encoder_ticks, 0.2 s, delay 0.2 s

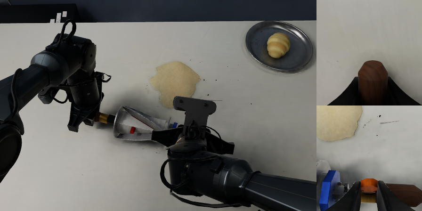R joints 66 109 -61 -51 46 104, 313 -61 74, 58 -17 -80, -22 -97 5, 17. L joints -9 125 -91 0 67 -91, 381 187 33, -11 5 -99, 96 -26 -12, 27. Camera 66 22 640, 49 -1 -87, -1 -100 0
2794,3291,1350,1468,2566,3233,17,1950,3473,1017,2045,2812,1010,27

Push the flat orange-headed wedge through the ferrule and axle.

2799,3307,1358,1468,2553,3249,0,1950,3473,1017,2045,2811,1009,0
